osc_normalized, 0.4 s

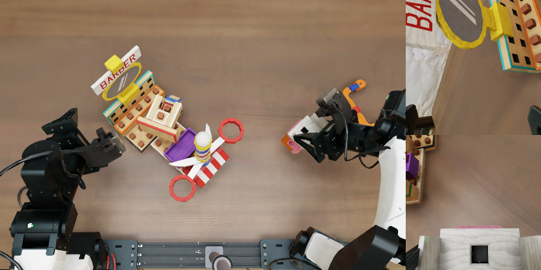R 275 -251 161, 41 59 -70, 67 -71 -20, 81. L 262 243 201, 87 -3 -50, -48 -33 -81, 89. Camera 32 -2 896, 29 -1 -96, 0 -100 1

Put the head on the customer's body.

[0.082, 0.039, 0.124, 0.178, 0.205, -0.122, -0.36, 0.099, -0.204, 0.280, -0.106, -0.137, -0.236, -0.89]
